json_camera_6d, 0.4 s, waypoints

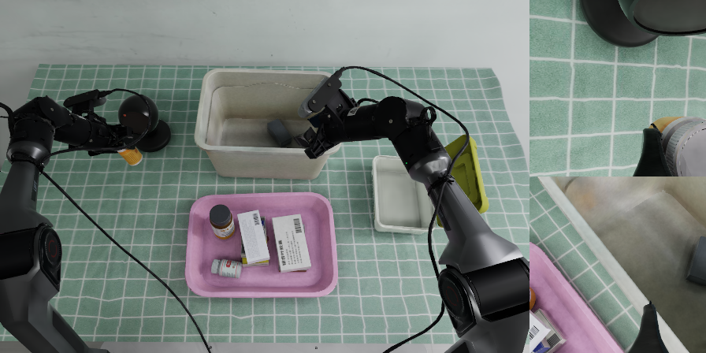R 84 -91 754, -54 -1 84, 60 -71 38, 49. L -317 -69 850, 29 13 95, 95 -17 -27, 35. Camera 862, 0 -46 -89
{"right": {"position": [0.084, -0.091, 0.754], "rotation": [-0.591, -0.707, -0.387, 0.598, -0.707, 0.377], "gripper": 0.049}, "left": {"position": [-0.317, -0.069, 0.850], "rotation": [-0.122, -0.977, 0.177, 0.948, -0.167, -0.269], "gripper": 0.035}}

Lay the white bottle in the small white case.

{"right": {"position": [0.084, -0.090, 0.755], "rotation": [-0.591, -0.707, -0.387, 0.598, -0.707, 0.377], "gripper": 0.060}, "left": {"position": [-0.173, -0.022, 0.805], "rotation": [-0.185, -0.961, 0.205, 0.842, -0.262, -0.471], "gripper": 0.030}}
